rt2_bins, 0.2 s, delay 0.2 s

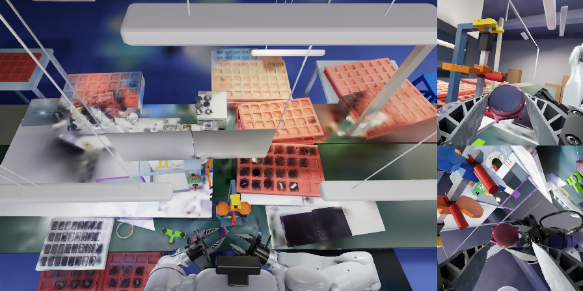R 187 -26 176, 37 90 22, -60 42 -68, 51. L 207 36 202, 51 -83 21, -86 -49 15, 45. Camera 30 56 1284, 49 0 -87, 1 -100 1

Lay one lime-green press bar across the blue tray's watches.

0 143 119 116 111 70 141 120 149 142 145 165 138 118 254
